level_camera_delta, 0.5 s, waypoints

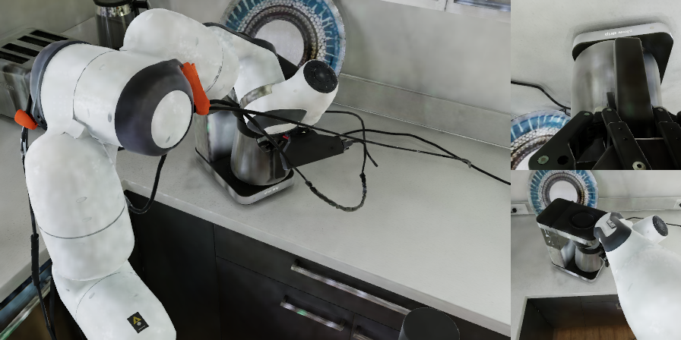R 46 745 1012, -20 84 50, -92 2 -40, 30. Camera 909, 0 63 78, 100 0 0

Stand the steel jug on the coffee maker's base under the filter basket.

R476494506500503498470
